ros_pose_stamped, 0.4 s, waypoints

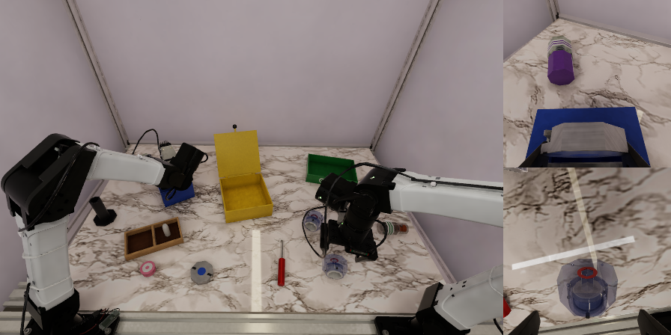R 157 -237 85, 0 1 -100, -24 -97 -1, 81. L 448 273 95, 74 45 -51, 50 -86 -3, 58. Camera -163 4 643, 76 -1 -65, 0 -100 2
right_pose: {position: {x: 0.1565, y: -0.2365, z: 0.0850}, orientation: {x: -0.993, y: 0.122, z: 0.000, w: 0.006}}
right_gripper: {position: 0.0806}
left_pose: {position: {x: 0.4484, y: 0.2733, z: 0.0954}, orientation: {x: -0.840, y: -0.219, z: -0.476, w: 0.142}}
left_gripper: {position: 0.0579}

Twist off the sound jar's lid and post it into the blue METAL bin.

right_gripper: {position: 0.0807}
left_pose: {position: {x: 0.4472, y: 0.2744, z: 0.0907}, orientation: {x: -0.842, y: -0.217, z: -0.471, w: 0.147}}
left_gripper: {position: 0.0223}
